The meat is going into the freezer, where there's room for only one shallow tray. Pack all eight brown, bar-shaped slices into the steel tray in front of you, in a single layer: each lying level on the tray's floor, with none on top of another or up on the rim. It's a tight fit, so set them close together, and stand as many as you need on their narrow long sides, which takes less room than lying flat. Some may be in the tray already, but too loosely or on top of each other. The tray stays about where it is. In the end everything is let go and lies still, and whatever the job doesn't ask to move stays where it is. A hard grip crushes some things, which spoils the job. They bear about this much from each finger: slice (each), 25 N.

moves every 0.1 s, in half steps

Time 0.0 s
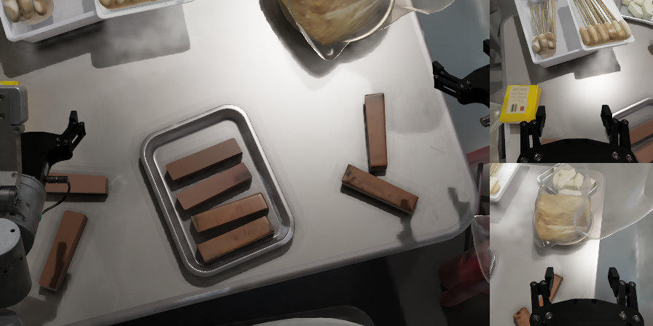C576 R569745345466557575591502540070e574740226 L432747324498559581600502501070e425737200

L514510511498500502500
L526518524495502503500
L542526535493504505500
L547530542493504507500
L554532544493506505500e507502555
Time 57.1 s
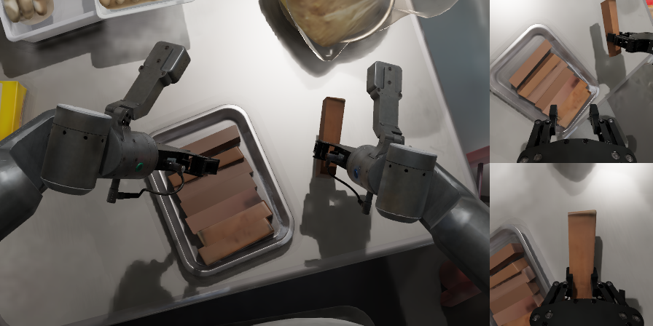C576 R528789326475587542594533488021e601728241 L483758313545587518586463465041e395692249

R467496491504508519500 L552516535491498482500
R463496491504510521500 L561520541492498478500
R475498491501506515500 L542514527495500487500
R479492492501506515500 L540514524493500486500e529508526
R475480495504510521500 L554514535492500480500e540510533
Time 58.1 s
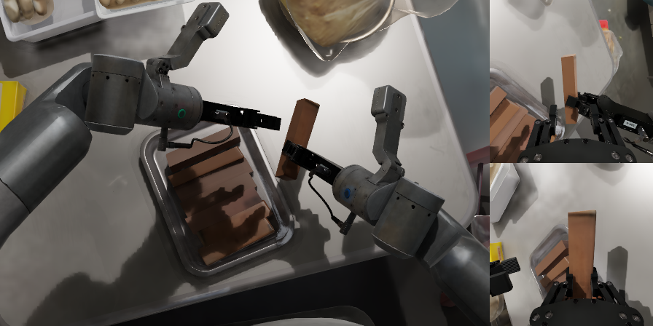C576 R515780322454571553574564479021e600730229 L505764328568572510572437471041e412699261

R483478494502508519500 L515506507
R484480497503506515500 L506502501
R487486495502506513500 Le500486508
R488486498502504511500e490506480 Le500484508
R491490496502504509500
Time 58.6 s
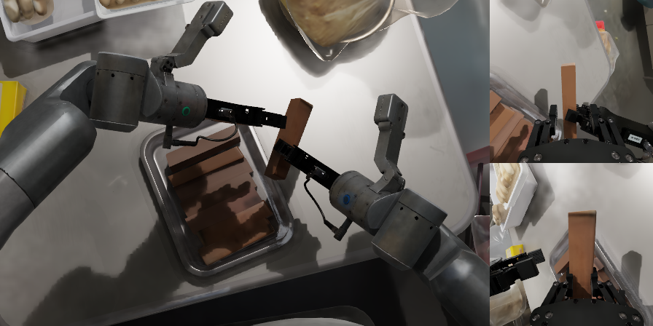C576 R511776322448564556565572477021e599731225 L506765329569571510571435471041e413698263

R492490498502504509500
R494492499501502506500
R494492499501502506500
R492490498501504506500
R494492499
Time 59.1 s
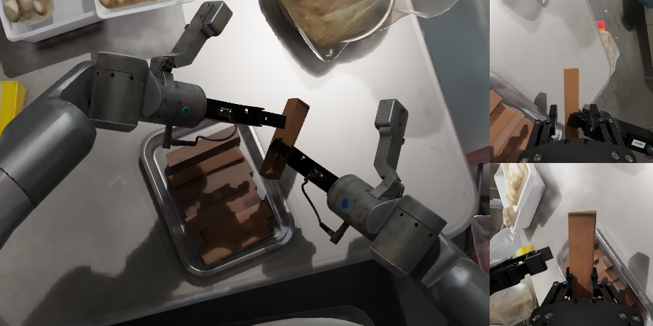C576 R510774321447561558560576476021e598732222 L506765329569572510571435471041e413698263

R498496500
Le499490504
Le499490504
hold
hold
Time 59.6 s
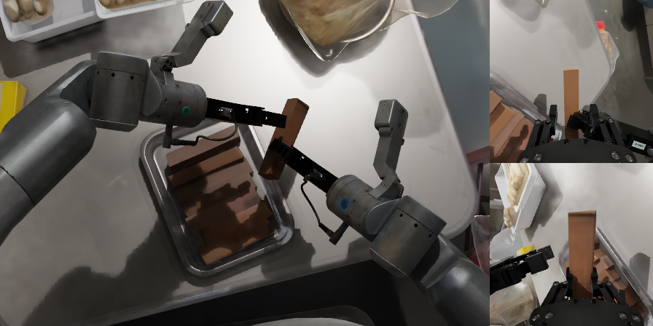C576 R510774321447561558560576475021e598732222 L506765329569572510571435471041e414698263

hold
L506510499
L514518501
L530530502
L538538502
L533532498498500502471
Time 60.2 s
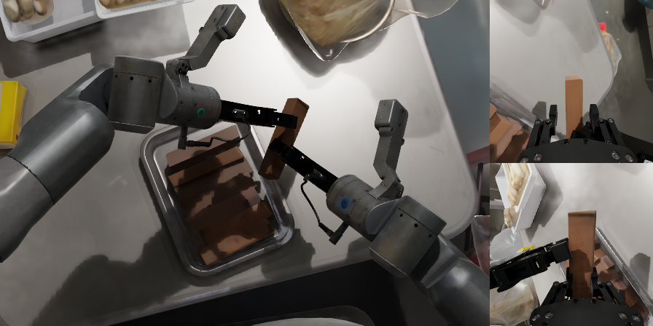C576 R510774321447561559560576475021e598732222 L511771330569572510571436472036e418700265

L525524499498500502471
L514512501500500500481
L506506499500500500495
R496498499 L503502496
R496498499 L503502496
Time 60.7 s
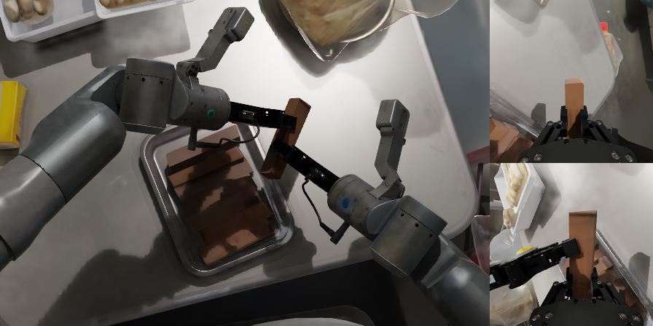C576 R510774321447561559560576475021e598732222 L513772330569572510571436472015e421701266

R496498499502498502521
R496498499502498502521
R511490488500500500514 L503500496
R526480475
R546472475499500496500 L493502503504506503500
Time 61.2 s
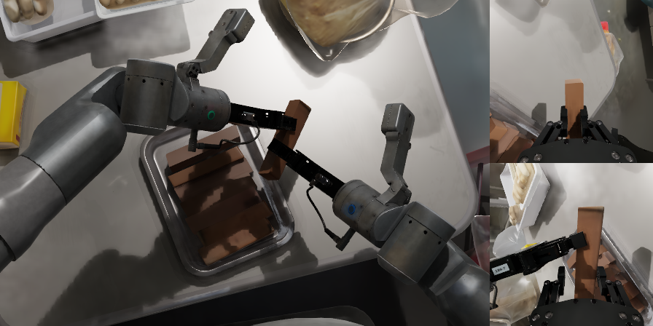C576 R512770318445560558559577476041e601730220 L513773330568572509571436471015e421701266

R560470475498500491500 L485506505507512505500
R546478485500500492500 L484506507507508507500
R549486498498498487528 L476508509510514510500
R566486507495498483528 L467514510515522515500
R557486511499500485518e520484504 L471510514512516513500
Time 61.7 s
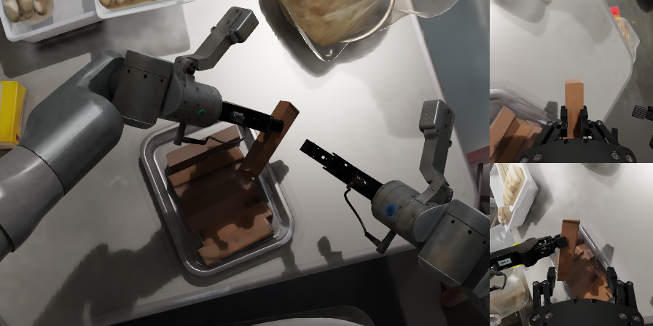C576 R525764316451567556567570475066e610723219 L508776331563577507571445456015e421697268

R555484511499498484500e518486504 L471510513512516513500
R565486509496498481500 L463514513515522517507
R555484513499500485500 L471510513512516513500
R547486511500500488500 L471508514514518513500
R551486508499498485500 L458516514517524518500
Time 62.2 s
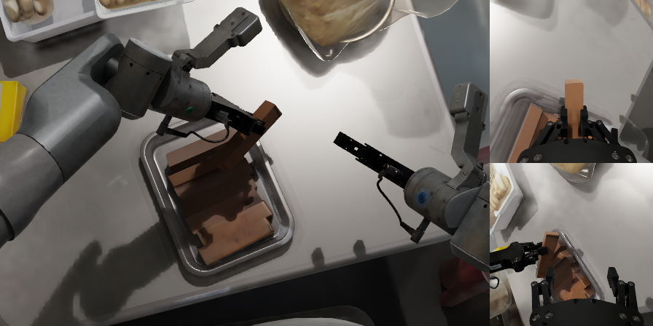C576 R538761317459574553576560475068e615719220 L500780333555584505567460437015e423693270

R539492508500500490500 L453518519518528520500
R517496506 L453518519520528520500
R506500501 L453522519520528520500
R505500503 L456524516519526518500
R504502503 L473516511512514513500
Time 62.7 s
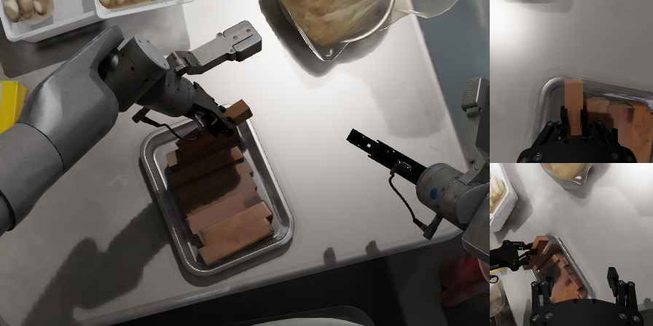C576 R541760318461575553578558475068e617717221 L490785336542590508554482418015e424688273

R504502503 L476512509508512510500
R504502501 L475514511510516510500
L473514511510514510500
L480510508508510510500
L488504508505506505500
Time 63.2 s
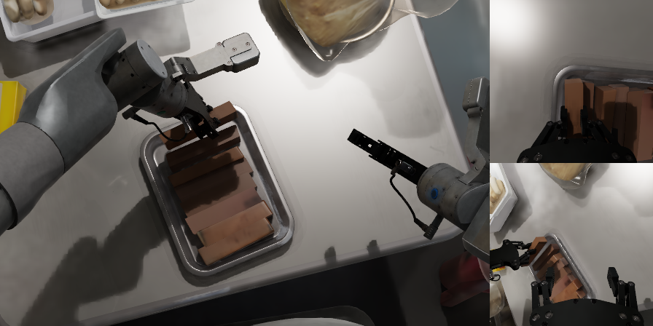C576 R541760318461575554578558475068e617717221 L485789337536593510546492411015e425687273

L493502507505506503500
L488504508505506505500
L487506505505506505500
L489504506505506505500
L486504507505506505500
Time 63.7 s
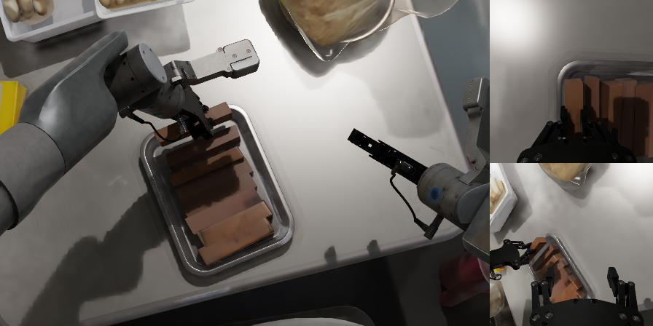C576 R541760318462575554578558475068e617717221 L483790338533594512541497409015e425687273

L488504508505506505500
L493502505
L497498505
L497498505
L497498504
L497498504
L497498504
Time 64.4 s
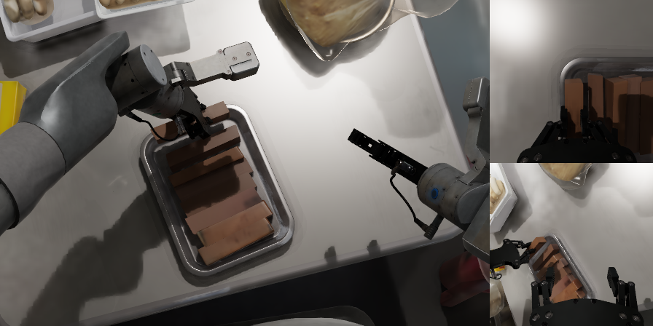C576 R541760318462575554578558475068e617717221 L482791339531594513539500408015e426686273

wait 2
L498508498
L499514494
L502522492
L502524492
L504526493
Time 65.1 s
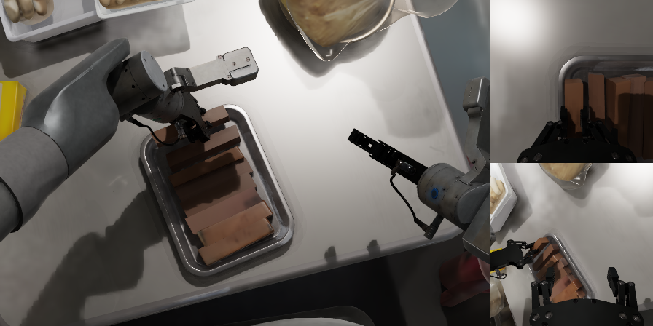C576 R541760318462575554578558475068e617717221 L481794338531594513539500408015e426688273

L503528495
L504530493
L502530490
L505522485
L508514481
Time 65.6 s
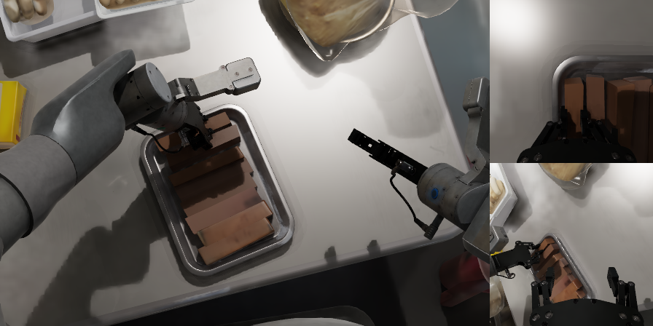C576 R541760318462575554578558475068e617717221 L482800337531594514539501408015e428692273

L508512479498500500514
L507512477496500497508
L506510483
L502506492
L503488495
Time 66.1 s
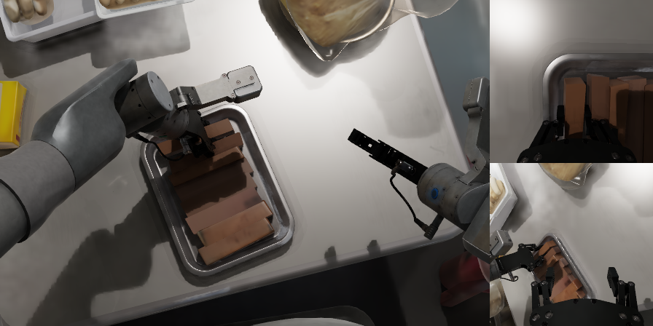C576 R541760318462575554578558475068e617717221 L483801334532594513539500408023e426691272

L503470495
L496436497
L489412496
L463406493502500500540e431452478
L441412488502500500540e423454466
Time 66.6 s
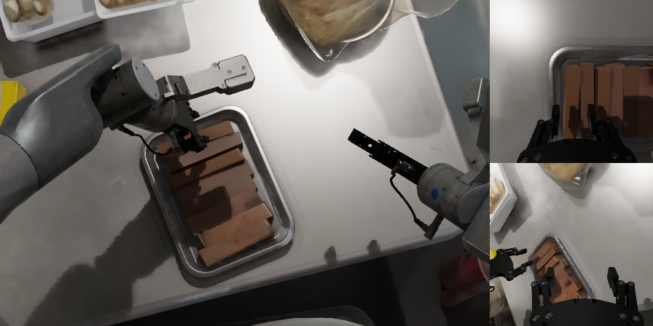C576 R541760318462575554578558475068e617717221 L478784331531594513538500408044e416682270

L432418482500498498534
L430416482500498498515
L432420482500498500505
L432426482
L456450487
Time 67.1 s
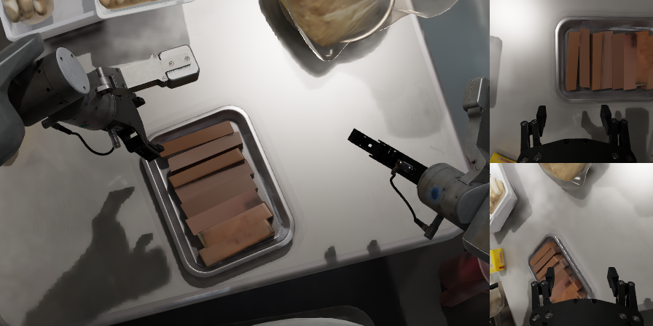C576 R541760318462575554578558475068e617717221 L462765327532594513539499408068e401670260

L475474495
L493492496
L496498497
hold
hold
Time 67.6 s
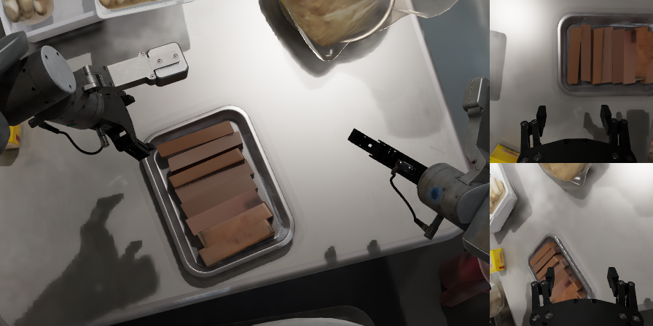C576 R541760318462575554578558475068e617717221 L460763326532594513539500408068e399668258

hold
hold
hold
hold
hold
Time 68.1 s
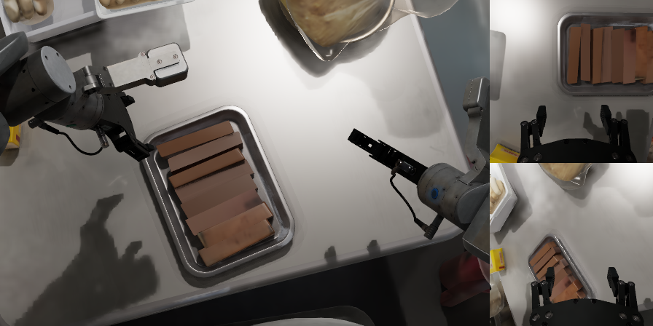C576 R541760318462575554578558475068e617717221 L460763326532594513539499408068e398668258

hold
hold
hold
hold
hold
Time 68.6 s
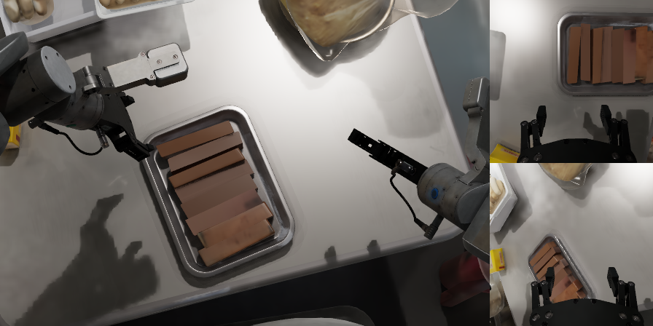C576 R541760318462575554578558475068e617717221 L460763326531594513539499408068e398668258

done
